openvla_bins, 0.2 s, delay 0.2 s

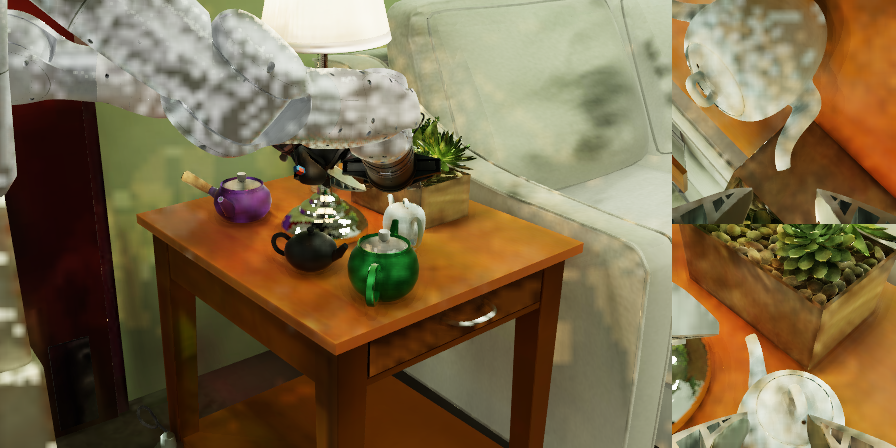R 96 -54 1325, 15 27 95, 99 1 -16, 32. L 50 -74 1405, 73 47 49, -68 44 59, 28. Camera 576, 0 -92 -38

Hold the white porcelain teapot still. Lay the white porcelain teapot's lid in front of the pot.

127 128 128 128 128 128 75 128 128 128 127 128 128 64
